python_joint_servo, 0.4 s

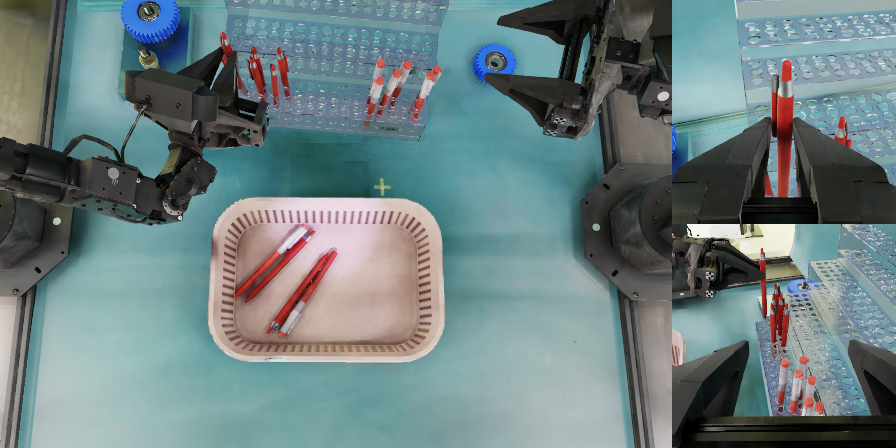R joints -45 -40 64 -64 -33 56, 145 -182 268, 27 95 -13, 96 -27 0, 63. L joints -4 4 42 90 75 -135, 177 129 184, 95 -25 -19, -26 -97 0, 12. Camera -161 6 793, 21 -2 -98, 0 -100 2
right.servo_j([-0.789, -0.701, 1.119, -1.124, -0.577, 0.986])
right.gripper.move(0.063)
left.servo_j([-0.063, 0.064, 0.732, 1.578, 1.304, -2.362])
left.gripper.move(0.012)

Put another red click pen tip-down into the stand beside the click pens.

right.gripper.move(0.064)
left.servo_j([-0.042, 0.068, 0.751, 1.599, 1.296, -2.385])
left.gripper.move(0.000)
